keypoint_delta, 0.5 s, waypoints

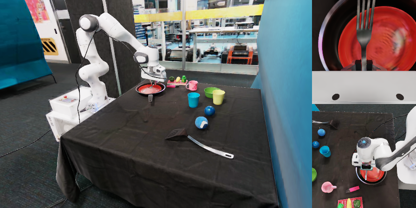R -49 465 1237, -3 100 9, -88 -7 46, 8. Camera 548, -3 46 89, 100 7 0

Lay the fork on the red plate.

R461542518499499508516500504
